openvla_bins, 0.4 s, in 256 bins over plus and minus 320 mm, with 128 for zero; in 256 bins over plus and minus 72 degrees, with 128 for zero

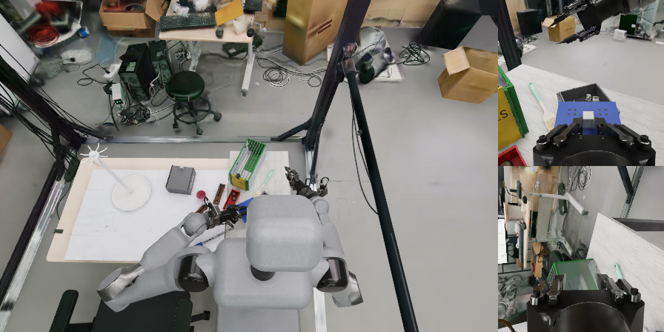R 187 24 1351, -35 -51 79, 19 78 59, 44. L -1 211 1304, 77 -11 63, 46 78 -42, 16. Camera 1365, -1 -47 -88

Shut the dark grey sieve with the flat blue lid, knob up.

128 128 128 128 128 128 129 136 124 131 130 123 118 0
